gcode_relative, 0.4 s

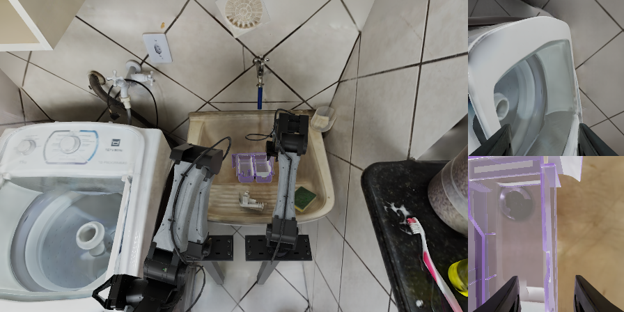R 450 -160 -508, -5 19 -98, -8 -98 -19, 40. L -146 315 -155, -2 93 -37, 4 37 93, 46. Camera -186 -6 511, 54 2 -84, 0 -100 -3

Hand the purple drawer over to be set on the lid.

T1 G91 G1 X-2.6 Y5.2 Z-31.4 A0.0 B-0.2 C0.0 S39.7
T2 G91 G1 X0.5 Y0.1 Z0.3 A0.0 B0.0 C0.0 S45.0
